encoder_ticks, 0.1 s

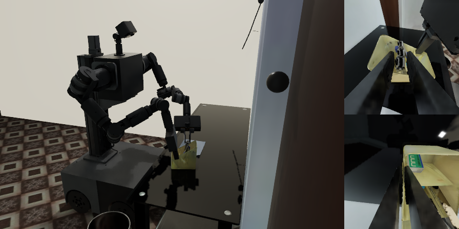R joints 141 -84 36 81 38 -97 33, 454 -243 81, 21 8 -98, -33 94 0, 2. L joints -124 -110 151 -58 -36 35 19, 487 -148 141, 27 -81 -52, -95 -31 -1, 19. Camera 850 -1415 775, -32 88 -34, 94 34 0
3655,1095,2460,2970,2475,944,2428,2,640,802,3761,1383,1638,2443,2265,19

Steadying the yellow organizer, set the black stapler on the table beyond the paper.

3655,1095,2460,2970,2475,944,2427,0,640,802,3761,1383,1638,2443,2265,11
